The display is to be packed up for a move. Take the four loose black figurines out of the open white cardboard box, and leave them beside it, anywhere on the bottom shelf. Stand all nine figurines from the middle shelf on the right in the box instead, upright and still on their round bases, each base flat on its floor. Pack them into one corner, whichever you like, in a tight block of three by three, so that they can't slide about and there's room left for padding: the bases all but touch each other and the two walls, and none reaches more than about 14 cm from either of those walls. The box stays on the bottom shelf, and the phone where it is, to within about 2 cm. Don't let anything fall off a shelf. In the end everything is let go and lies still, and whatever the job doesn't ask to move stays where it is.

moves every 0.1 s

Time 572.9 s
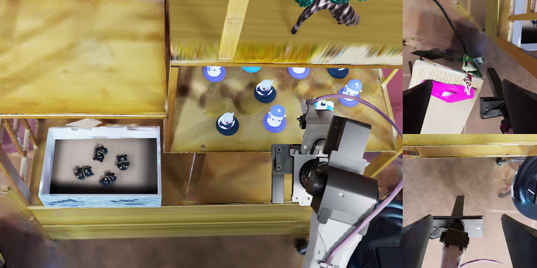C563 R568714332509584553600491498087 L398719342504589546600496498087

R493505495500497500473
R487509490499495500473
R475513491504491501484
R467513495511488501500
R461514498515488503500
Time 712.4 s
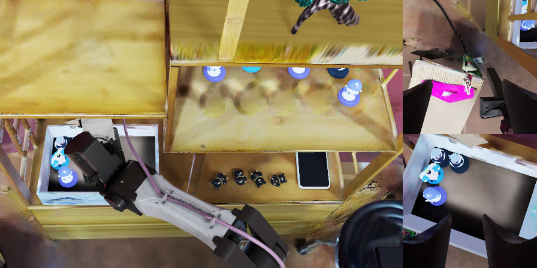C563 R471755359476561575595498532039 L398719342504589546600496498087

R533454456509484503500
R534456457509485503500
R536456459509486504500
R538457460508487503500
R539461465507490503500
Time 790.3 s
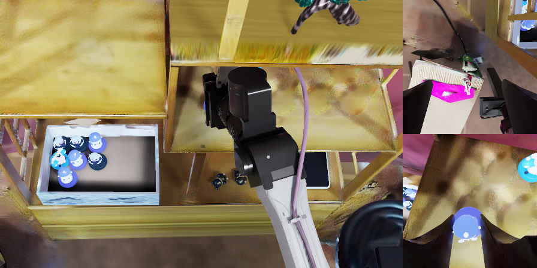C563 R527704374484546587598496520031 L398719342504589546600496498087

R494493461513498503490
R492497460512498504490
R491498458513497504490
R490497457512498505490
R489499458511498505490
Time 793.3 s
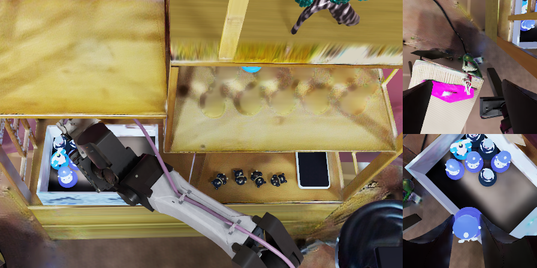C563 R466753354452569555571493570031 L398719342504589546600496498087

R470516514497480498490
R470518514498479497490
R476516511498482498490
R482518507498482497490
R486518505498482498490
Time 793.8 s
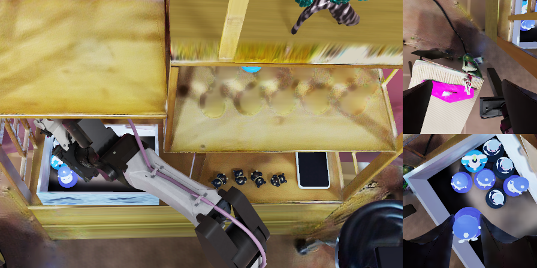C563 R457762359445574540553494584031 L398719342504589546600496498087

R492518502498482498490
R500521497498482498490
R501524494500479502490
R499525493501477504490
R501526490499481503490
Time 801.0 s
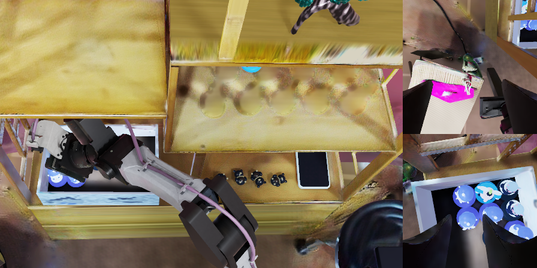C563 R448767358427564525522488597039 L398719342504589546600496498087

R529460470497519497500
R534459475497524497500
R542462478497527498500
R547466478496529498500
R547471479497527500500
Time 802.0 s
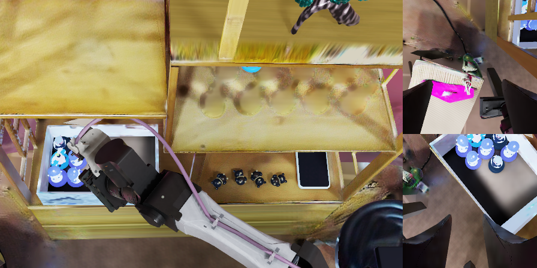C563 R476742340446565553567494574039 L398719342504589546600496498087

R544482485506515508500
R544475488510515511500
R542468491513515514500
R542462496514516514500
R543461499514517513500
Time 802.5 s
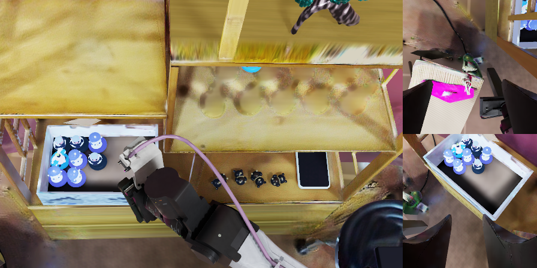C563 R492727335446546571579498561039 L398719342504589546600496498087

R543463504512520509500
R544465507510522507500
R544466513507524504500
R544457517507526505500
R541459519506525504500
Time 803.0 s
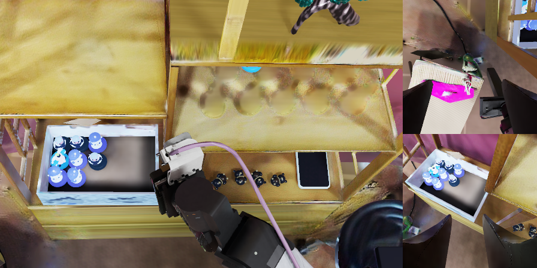C563 R506712338463535586591499540039 L398719342504589546600496498087

R538468519504524503500
R541482520500524500500
R544490520498524498500
R545491522498521499500
R543488524498518500500
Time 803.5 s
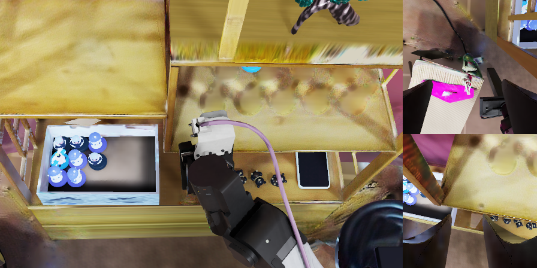C563 R521706347490537592599496512039 L398719342504589546600496498087

R539490526498514500500
R533493526496509500500
R528498526495503499500
R524500527495499498500
R520501529495495498500
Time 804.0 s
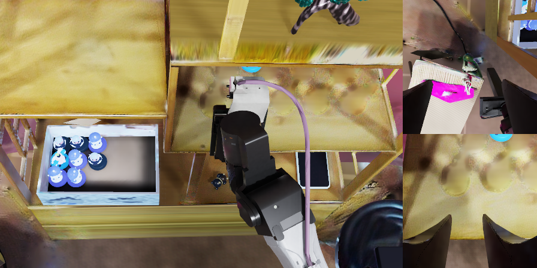C563 R536704360505543590600497496039 L398719342504589546600496498087

R519502531495493499500
R518502532495491499500
R514502529496490499500
R510501525498490499500
R508500521498490500500
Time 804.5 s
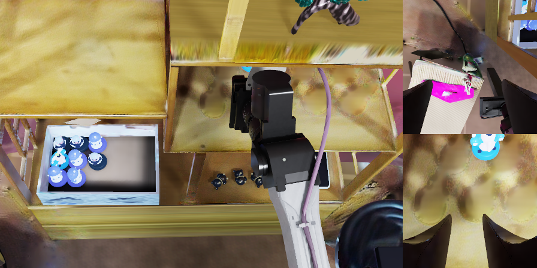C563 R544707374502551586600496500039 L398719342504589546600496498087

R508499520499491500500
R510499521499491499500
R510502519499492499500
R509502516499492499500
R507501513499493499500
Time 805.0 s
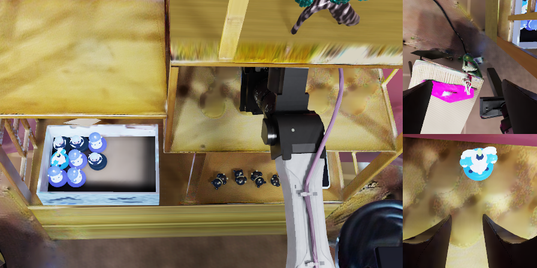C563 R547709383496554584600496507039 L398719342504589546600496498087

R506499510500494499500
R506499508500495499500
R506499506500495499500
R506499506500496499500
R507499506500496499500
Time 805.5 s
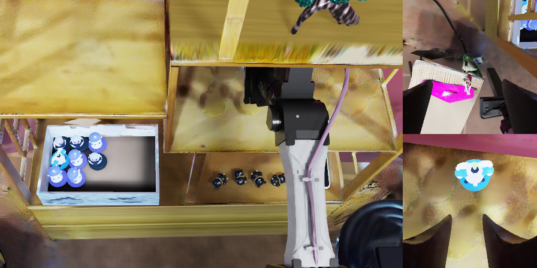C563 R549709387493555583599496511039 L398719342504589546600496498087

R507500506500497499500
R506500504500497499500
R504499501
R504498499
R504497498
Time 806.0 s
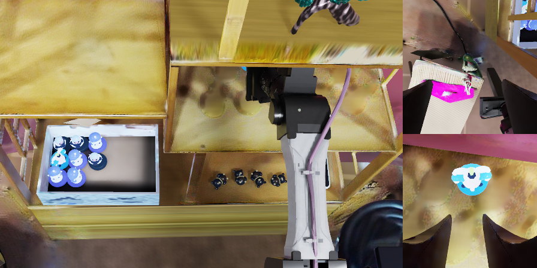C563 R549710389492556582599496513039 L398719342504589546600496498087

R504497498
R504497498
R503497498
R501497499
R500498499
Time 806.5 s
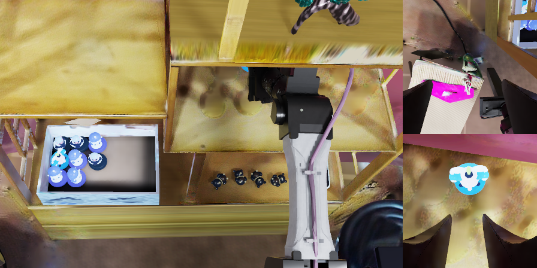C563 R550710389491556582599496514039 L398719342504589546600496498087

R500498499
R500498499
R500498499
R500498499
R501498499
R500498499
R500498499
R500498499
R500498499
R500498499
R500498499
R500498499
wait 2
R499500511500499500531
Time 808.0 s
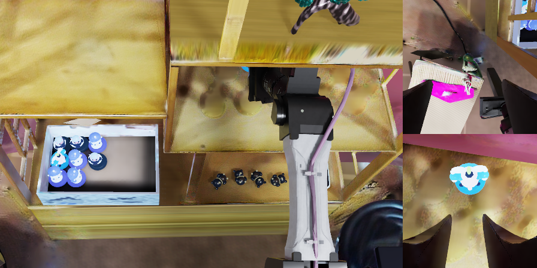C563 R550709389491555583599496514045 L398719342504589546600496498087

R499500521500498500531
R499504522499497500518
R497516524496497500500
R496519524495497500500
R495516524496497499500
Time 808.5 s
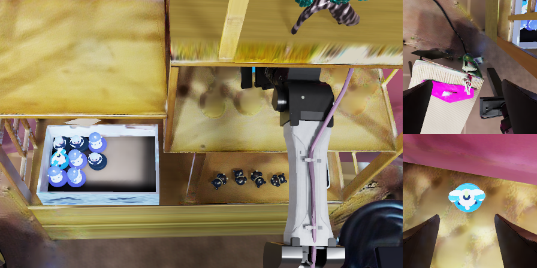C563 R549706396489553584599495516070 L398719342504589546600496498087

R495515521496497499500
R495515518497497500500
R496514516497498500500
R495514516497498500500
R495514516497498500500
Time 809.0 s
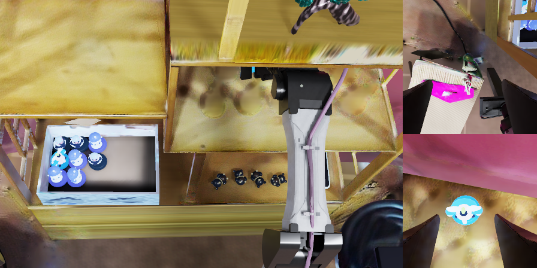C563 R549706400489553584599495516070 L398719342504589546600496498087

R495516516496498500500
R495517513496498500500
R495517511496498500500
R495516508496498500500
R495515508496498500500
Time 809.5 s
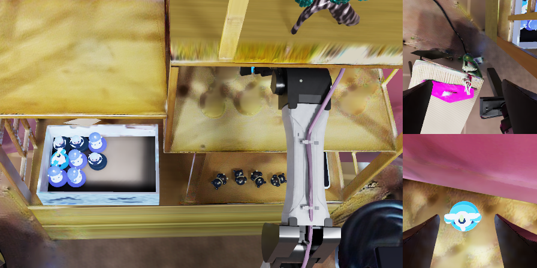C563 R549706402488553584599495516070 L398719342504589546600496498087

R495516507496498500500
R495516507496498500500
R495515506497498499500
R496510503
R497505501
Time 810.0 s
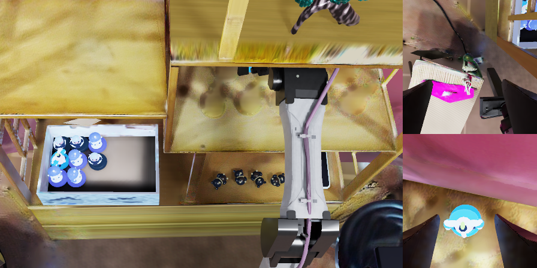C563 R548709404487555582598495518070 L398719342504589546600496498087

R499503501
R500503501
R499503500
R500503500
R500504500
R500502500
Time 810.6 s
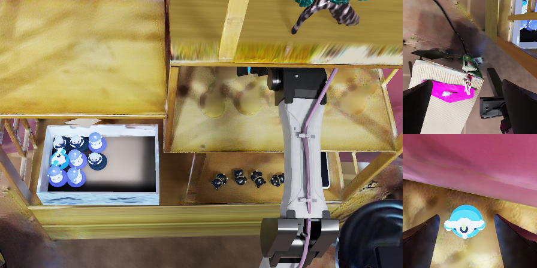C563 R548710404487556582598495519070 L398719342504589546600496498087

hold
hold
hold
R500500500500500500460
R500501500500500500460
R500500500500500500475
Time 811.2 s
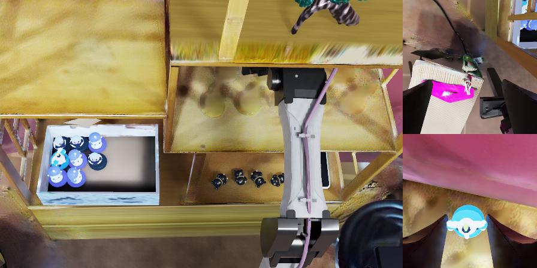C563 R548710404487556582598495519048 L398719342504589546600496498087

R501501500499500500480
R500500499499500500480
R501500500500500500480
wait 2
R500494502501500500490
R500488505503500500490
R502490490501500500490
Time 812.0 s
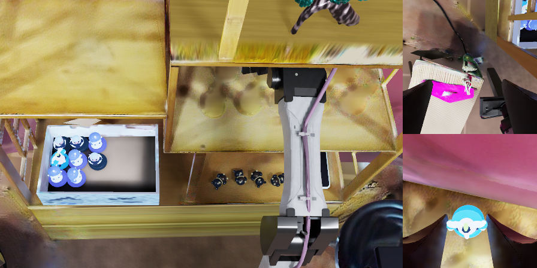C563 R548710404487556582598495519049 L398719342504589546600496498087

R504493473498501500490
R505493469
R501493461501500501490
R498493460504499501490
R492489455509499502490
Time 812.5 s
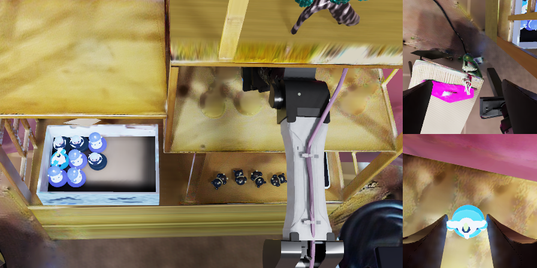C563 R548710393487556582598495519049 L398719342504589546600496498087

R487485456513500503490
R482482456515500504490
R481480456515501505490
R483479457515502506490
R485481459514503506490
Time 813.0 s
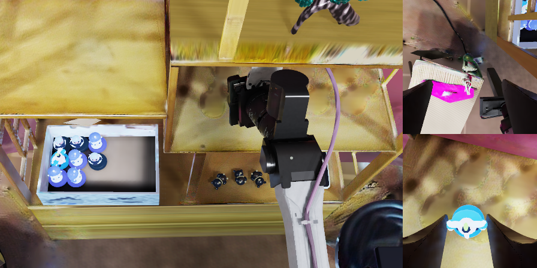C563 R539706376480539590597496524049 L398719342504589546600496498087

R485484460513503506490
R485486461513503505490
R486487462512503505490
R486489463511502505490
R486490464510502506490
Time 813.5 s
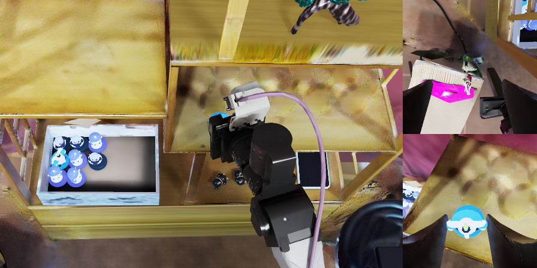C563 R529702359473524593596496529049 L398719342504589546600496498087

R486492465509502506490
R486495466507502505490
R487497467505503504490
R487499469504503504490
R489504473502505503490
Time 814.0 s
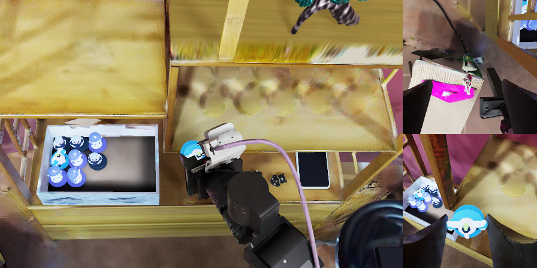C563 R517702345463517591592497538049 L398719342504589546600496498087

R491509477499506502490
R492516484495507499490
R491521490492506498490
R488524495490504497490
R482527497489501497490
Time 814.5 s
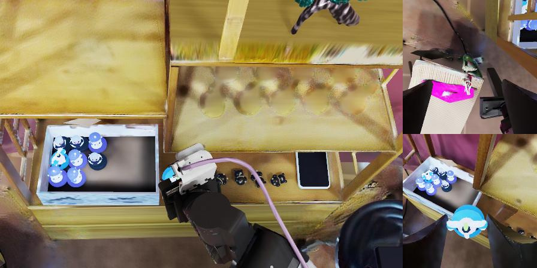C563 R508712336462529588591493542049 L398719342504589546600496498087

R480524496489499498490
R478523498490499499490
R476522499490498500490
R474523501490498500490
R473523505491499500490
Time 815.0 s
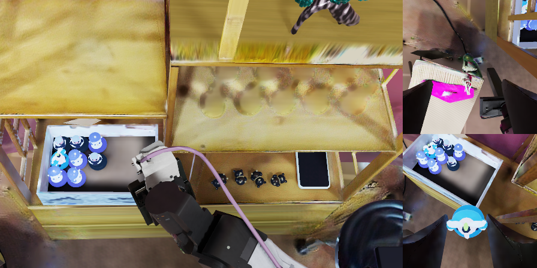C563 R498727336464548580588489546049 L398719342504589546600496498087

R473522509492500501490
R472521512493501502490
R474519517495503503490
R476518521497505504490
R478516524498507504490
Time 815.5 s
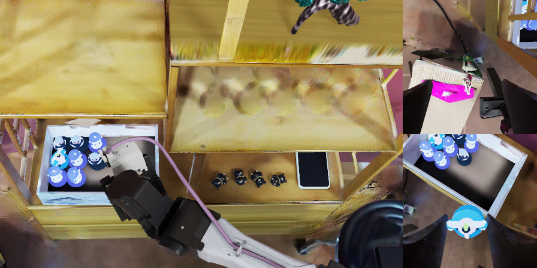C563 R486741340465557575587489548049 L398719342504589546600496498087

R480516527498509503490
R480515530498510504490
R478510533500510505490
R478507534500512506490
R478508534499513505490
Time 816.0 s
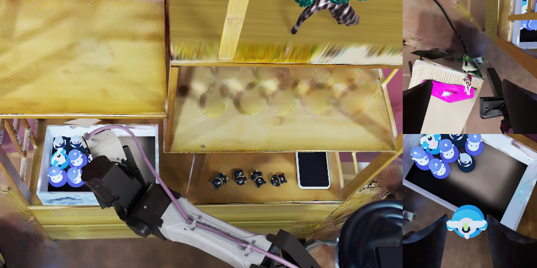C563 R477754349473562573590489542049 L398719342504589546600496498087

R478509535499514505490
R484502530501513505490
R485503529500514505490
R483505531498517504490
R484509532497518503490
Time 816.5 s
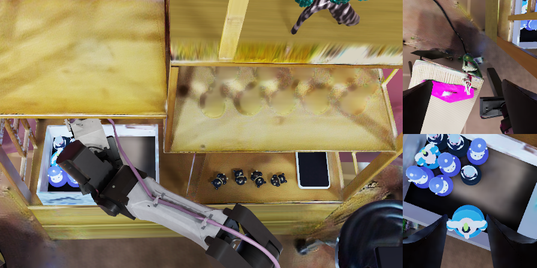C563 R468764357483568571594490532049 L398719342504589546600496498087

R491519525495519502490
R496520519495519502490
R498513516496517503490
R498509516499514504490
R497505516502511505490
